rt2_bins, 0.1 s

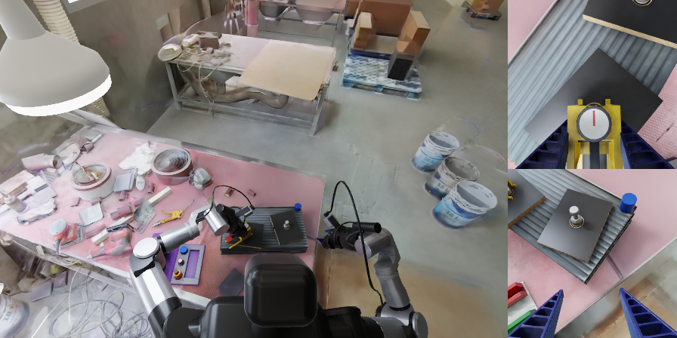R 398 -294 250, 52 39 -76, 60 -80 0, 62. L 476 54 166, 30 -47 -83, -84 -55 0, 48. Camera -73 43 1234, 66 -3 -75, -2 -100 2

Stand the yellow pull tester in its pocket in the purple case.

0 128 128 128 128 128 128 101 125 132 128 128 128 128 173
